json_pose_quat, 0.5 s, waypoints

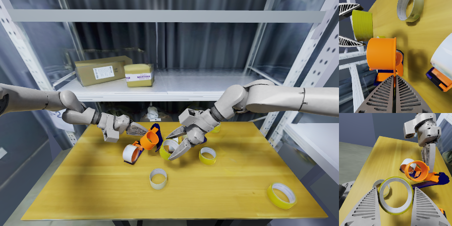R 457 27 176, 2 66 -75, 99 11 12, 94. L 589 154 138, 24 -80 -55, 3 57 -82, 4. Base. Camera 51 28 649, 82 0 -58, 1 -100 0
{"right": {"position": [0.457, 0.027, 0.176], "rotation": [0.222, -0.606, -0.711, -0.278], "gripper": 0.094}, "left": {"position": [0.589, 0.154, 0.138], "rotation": [0.112, -0.040, 0.880, -0.460], "gripper": 0.004}, "base": [0.000, 0.000, 0.000]}

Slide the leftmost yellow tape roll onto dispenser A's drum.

{"right": {"position": [0.504, 0.066, 0.237], "rotation": [0.276, -0.600, -0.610, -0.438], "gripper": 0.060}, "left": {"rotation": [0.112, -0.040, 0.880, -0.459], "gripper": 0.000}}
